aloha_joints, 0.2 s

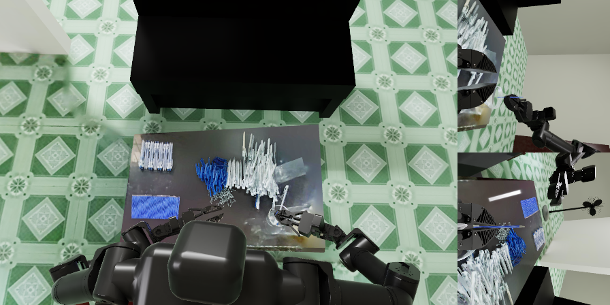R joints 9 -77 52 -93 -39 -43 31, 237 -232 194, 28 90 -35, 95 -31 -5, 2. L joints 16 49 -45 -109 16 -28 -13, 225 -3 245, 40 -92 -3, -92 -40 0, 17. Camera 80 -37 1467, 30 1 -95, 8 -100 1
[0.284, 0.856, -0.781, -1.902, 0.271, -0.494, -0.232, 0.18, 0.151, -1.337, 0.905, -1.628, -0.683, -0.748, 0.547, 0.02]

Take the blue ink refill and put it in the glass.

[0.313, 0.878, -0.753, -1.908, 0.281, -0.514, -0.244, 0.19, 0.140, -1.338, 0.898, -1.581, -0.671, -0.765, 0.573, 0.00]
